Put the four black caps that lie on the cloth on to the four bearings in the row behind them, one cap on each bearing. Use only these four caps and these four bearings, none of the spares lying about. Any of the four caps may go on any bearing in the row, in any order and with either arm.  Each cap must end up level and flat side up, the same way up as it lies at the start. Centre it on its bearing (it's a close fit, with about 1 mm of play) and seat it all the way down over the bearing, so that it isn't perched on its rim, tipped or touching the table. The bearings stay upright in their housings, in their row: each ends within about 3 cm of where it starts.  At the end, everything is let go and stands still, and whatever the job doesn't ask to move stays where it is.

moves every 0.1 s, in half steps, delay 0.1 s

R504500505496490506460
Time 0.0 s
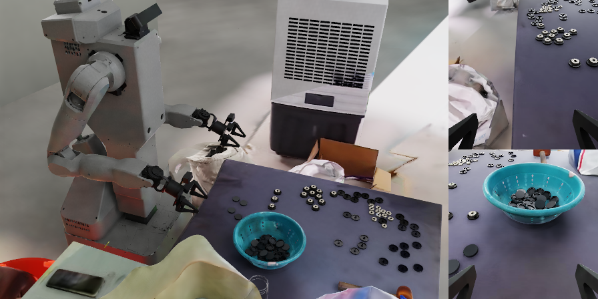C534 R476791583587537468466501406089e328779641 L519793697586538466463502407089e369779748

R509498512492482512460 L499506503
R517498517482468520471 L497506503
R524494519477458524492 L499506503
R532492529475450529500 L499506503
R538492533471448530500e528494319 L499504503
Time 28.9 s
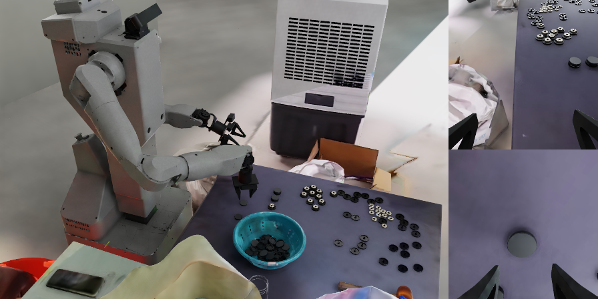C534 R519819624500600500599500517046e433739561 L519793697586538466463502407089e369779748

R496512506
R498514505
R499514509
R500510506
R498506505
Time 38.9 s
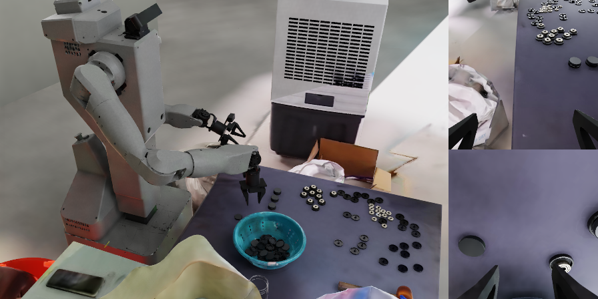C534 R525815609504598482599499517047e437733560 L519793697586538466463502407089e369779748

R445502463482494496500e458506469
R453504471484494497500e460514479
R468508484493498498500
R472516489494498500500
R479520489494498500500
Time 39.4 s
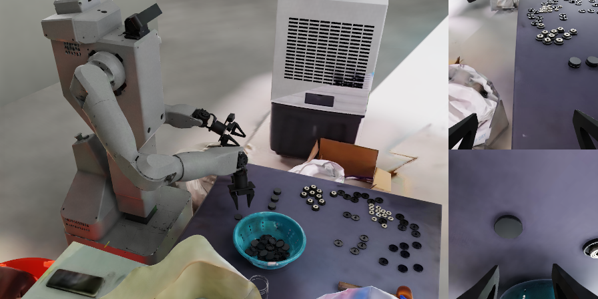C534 R515815602508595470598499522047e430733553 L519793697586538466463502407089e369779748

R481520488493498498500
R488512492e482522503
R492512496e485526506
R489520504
R489522506
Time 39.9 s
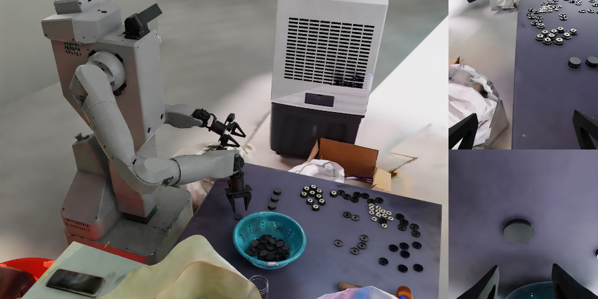C534 R513818601509594467597498522047e427736554 L519793697586538466463502407089e369779748

R497512503
R500512504
R500512506
R500510506e495518510
R500506504e495516508
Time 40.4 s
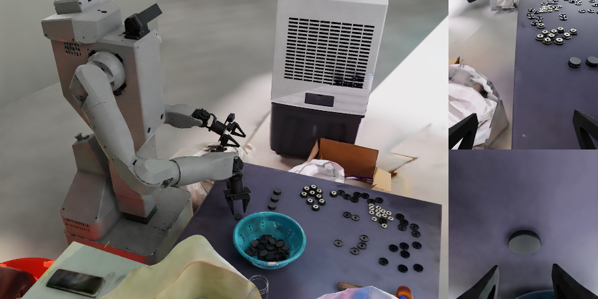C534 R512821601508594467597499522047e426738554 L519793697586538466463502407089e369779748

R495508504
R498504501
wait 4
R499506503
R497512503
R497512503
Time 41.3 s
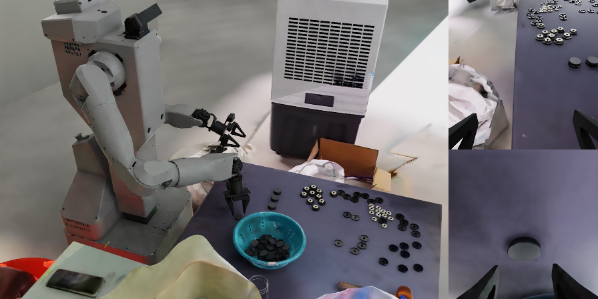C534 R511822602508594467597499522047e426740555 L519793697586538466463502407089e369779748

R497514503
R498516501
R500514500
R500510500
R500510500
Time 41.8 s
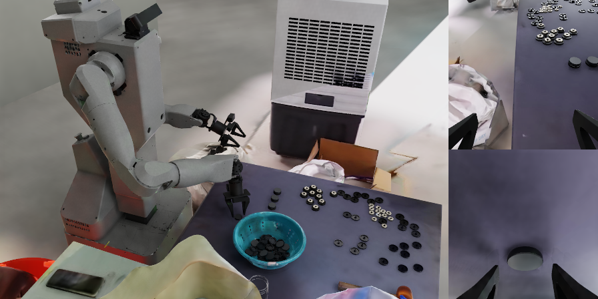C534 R511825602508594467598499522047e426741556 L519793697586538466463502407089e369779748

R500506500
R498504501
Re495510504
Re495510504
R494506502
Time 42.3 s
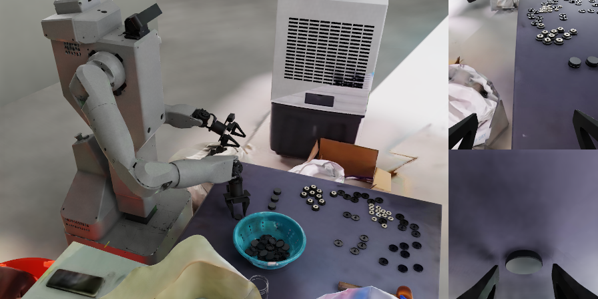C534 R511826602509594467597499523047e425742557 L519793697586538466463502407089e369779748

hold
hold
hold
R501500497498500501478
R500500500498500501478
R503500501500500500488
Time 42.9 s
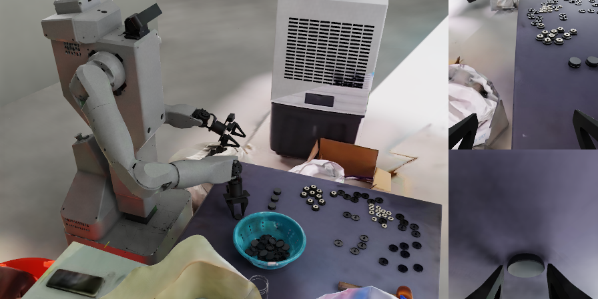C534 R511826602508594467597499523035e425742557 L519793697586538466463502407089e369779748

R503500501500500500495
R500500500500500500495
R500500500500500500495
R500482500500500500505
R500466500
R531446491504504500500
R564430478506508500500
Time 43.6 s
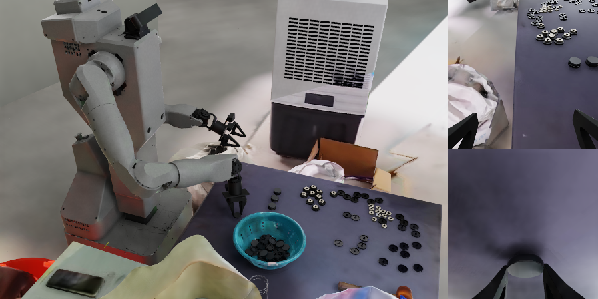C534 R510824604507594467597501523031e426742557 L519793697586538466463502407089e369779748

R586438468508512499500
R584458473510512498500
R572478486511510500500
R545492494507508502500e531484514
R546500491509510501500e533486520
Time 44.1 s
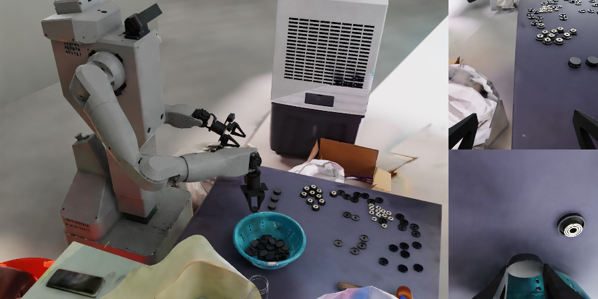C534 R528812597504597475599499513031e433737559 L519793697586538466463502407089e369779748

R556498485510510503500
R568492483510512498500
R546490491506508498500
R527508498506506500500
R521520499507504502500
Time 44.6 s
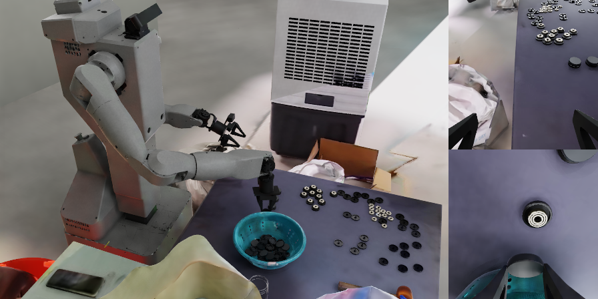C534 R539812594502598481600499506031e440736565 L519793697586538466463502407089e369779748

R522524496505506502500
R509522501
R503520507
R499512509
R499510509
